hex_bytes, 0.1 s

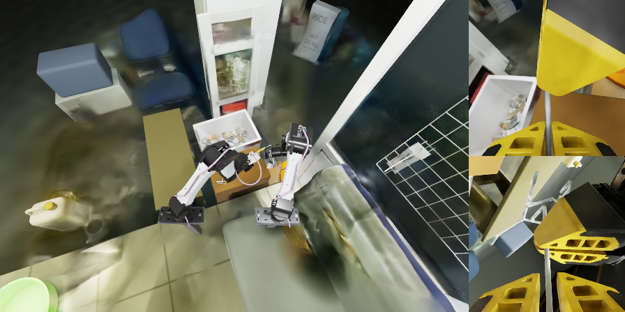R 152 979 568, -94 33 8, -28 -63 -72, 12. L 116 1004 559, 56 44 70, 59 38 -71, 3. Camera 1264, 1 87 49, 100 -1 0

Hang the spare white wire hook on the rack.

8067FE803800800800FFF8008008008097FF7FCFFF
